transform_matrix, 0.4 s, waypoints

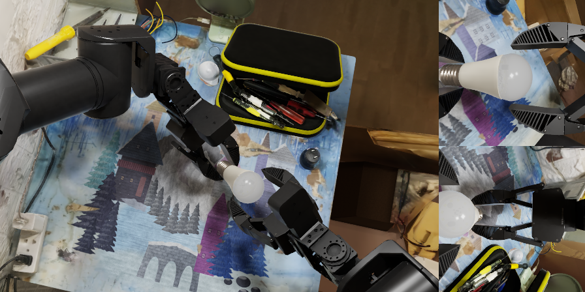R 347 3 131, 51 60 -62, 76 -65 0, 70. L 388 52 87, -40 -47 -79, -76 65 0, 31. Camera 190 35 1000, 25 3 -97, 12 -99 0
right matrix: 0.399 0.763 0.509 0.347 0.472 -0.647 0.599 0.003 0.786 0.001 -0.618 0.131; gripper: 0.070
left matrix: -0.508 -0.761 -0.403 0.388 -0.600 0.648 -0.468 0.052 0.618 0.004 -0.786 0.087; gripper: 0.031

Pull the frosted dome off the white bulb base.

right matrix: 0.399 0.762 0.510 0.348 0.472 -0.647 0.598 0.004 0.786 0.002 -0.618 0.130; gripper: 0.046
left matrix: -0.508 -0.762 -0.402 0.388 -0.600 0.648 -0.470 0.052 0.618 0.003 -0.786 0.087; gripper: 0.000
